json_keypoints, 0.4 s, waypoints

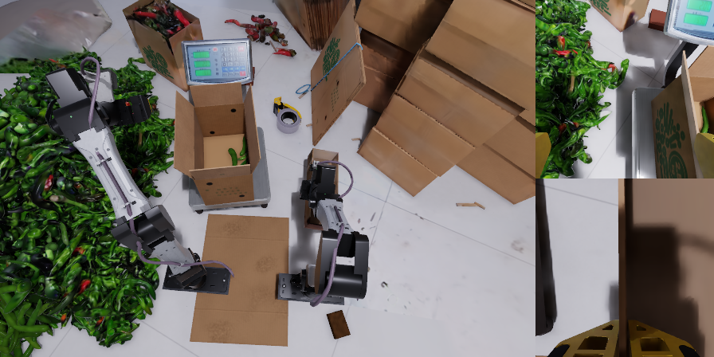R 335 -169 154, 59 11 -80, -1 -99 -14, 3. L 366 374 471, 74 5 -68, 20 -97 15, 94. Camera -116 -36 1073, 46 2 -89, 8 -100 2
{"right": {"points": [264.5, -182.1, 250.4, 335.0, -157.4, 155.8, 334.8, -180.1, 152.5]}, "left": {"points": [278.0, 368.8, 551.9, 377.4, 319.1, 479.1, 355.1, 429.6, 462.4]}}

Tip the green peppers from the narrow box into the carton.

{"right": {"points": [263.9, -182.6, 196.8, 329.5, -170.4, 96.6, 329.9, -190.5, 96.4]}, "left": {"points": [277.9, 368.6, 551.8, 377.4, 318.9, 479.1, 355.0, 429.4, 462.4]}}
